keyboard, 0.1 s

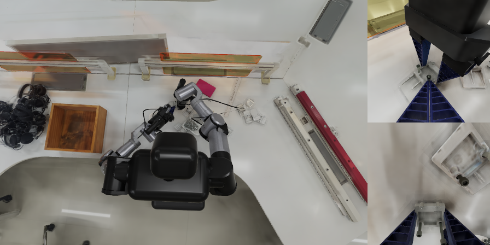R -37 1372 365, -12 99 0, 1 0 -100, 44. L -65 1351 340, 57 46 68, 77 0 -64, 4. Camera 1385, 0 99 17, 100 0 0

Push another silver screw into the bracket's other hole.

R> x44 L> d1 f1 x4
